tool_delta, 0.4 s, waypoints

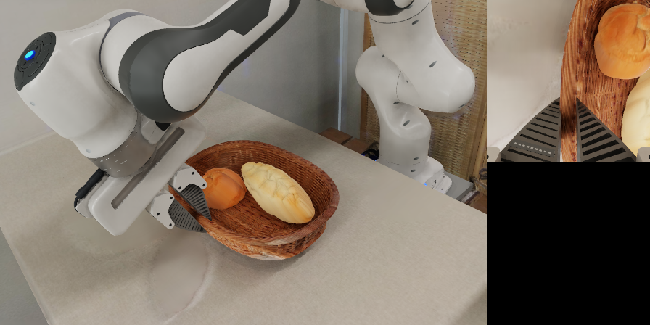R -126 486 558, 31 91 28, 67 -42 62, 14. Camera 553, -6 56 83, 99 11 0

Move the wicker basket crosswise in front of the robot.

R485486522499499505486
